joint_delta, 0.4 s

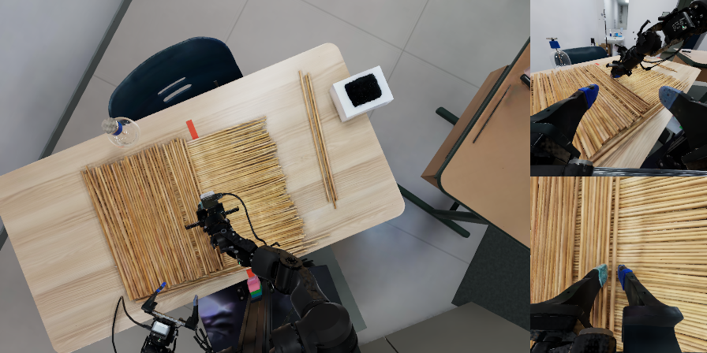R joints 30 -9 -58 32 65 -27 -2, 359 44 22, 63 17 -76, -5 -96 -26, 14. L joints 27 -28 -4 55 25 -36 -83, 151 188 135, 72 -70 3, -70 -72 3, 91. Camera 314 -139 1356, 4 -2 -100, -39 -92 0

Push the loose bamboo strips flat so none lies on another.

R495518488548495468480501
